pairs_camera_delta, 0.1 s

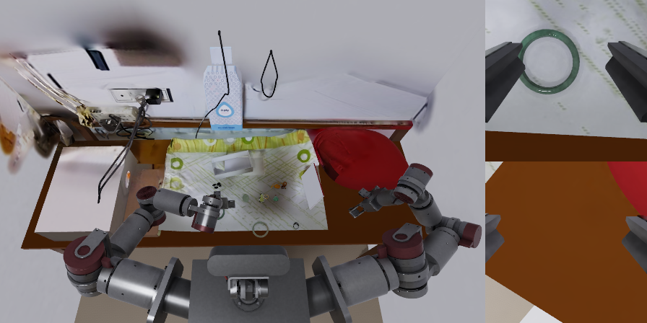R 474 170 1198, 0 20 98, 75 -65 14, 82. L -98 194 1271, 0 20 98, 100 -7 2, 59. Camera 1280, -2 -49 -87

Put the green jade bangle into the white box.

R: position x=+2 y=-1 z=+0 | L: position x=+15 y=-2 z=+1 rotation rx=+0.9 ry=-0.3 rz=+0.4 grip=-3
